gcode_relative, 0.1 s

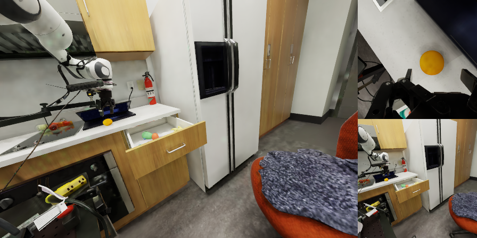R 399 526 218, -22 4 -97, 75 65 -14, 87. Camera 252 -374 355, 62 72 -31, 71 -69 -16

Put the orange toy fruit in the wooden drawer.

G91 G1 X-1.3 Y0.1 Z-6.2 A0.0 B0.0 C0.0 S87.1
